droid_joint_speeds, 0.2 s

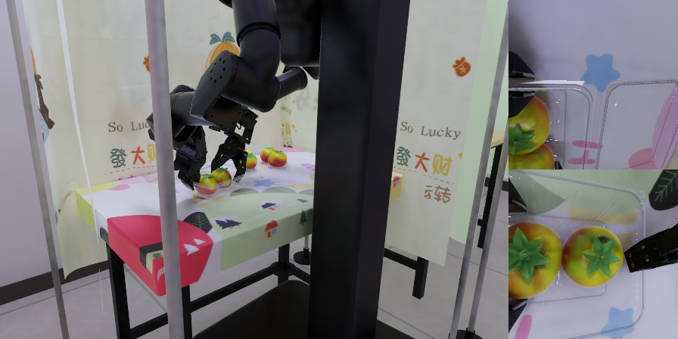R joints -43 -19 97 -92 -24 42 20, 261 88 26, -8 46 -89, 99 15 -1, 85. L joints 36 22 9 -118 61 58 16, 245 227 47, 39 -32 -86, 14 -90 40, 12. Camera -656 837 404, 69 -67 -28, -69 -72 0

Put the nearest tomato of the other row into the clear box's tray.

[-0.01, -0.01, 0.00, -0.01, 0.00, 0.00, 0.00, 0.20, 0.00, 0.00, 0.00, 0.00, 0.00, 0.00, 0.00, 0.93]
